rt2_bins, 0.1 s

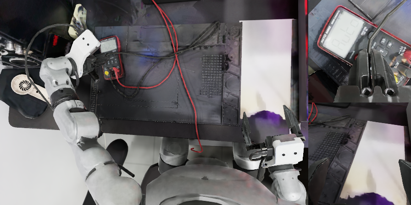R 180 -139 115, 95 17 -25, 19 -98 2, 84. L 344 288 53, 40 -46 -80, -74 -67 1, 4. Camera 151 4 708, 9 20 -98, 2 -98 -20

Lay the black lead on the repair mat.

0 128 128 128 128 128 128 0 128 128 128 128 128 128 193
